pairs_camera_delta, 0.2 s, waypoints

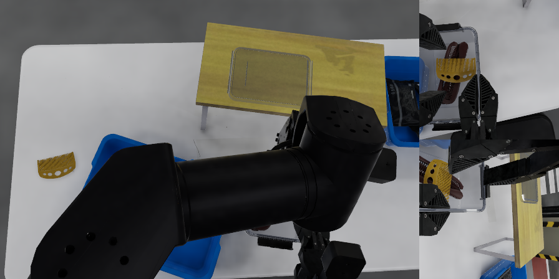R 199 142 745, 6 -58 81, 99 15 4, 4. L 149 91 710, -4 33 94, -20 92 -33, 63. Camera 869, 4 -33 -94

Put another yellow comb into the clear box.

R: position x=+0 y=+0 z=+0 rotation rx=+0.1 ry=+0.0 rz=+0.1 grip=-4 | L: position x=-1 y=+1 z=+0 rotation rx=-0.1 ry=+0.1 rz=-0.1 grip=+1
